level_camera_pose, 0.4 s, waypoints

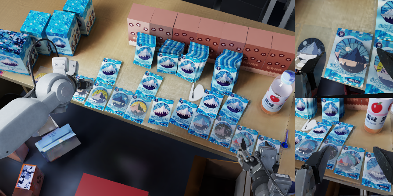R 310 949 390, 10 50 86, 99 1 -12, 66. L -241 1041 649, 1 83 56, 100 0 -2, 73. Camera 1087, 0 87 49, 100 0 0
R577737348510550586599501488066 L440760412501583556600500498073

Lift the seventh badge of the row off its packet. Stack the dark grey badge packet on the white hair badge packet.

R558748366505577563600499494064 L477760401507584554599500487073
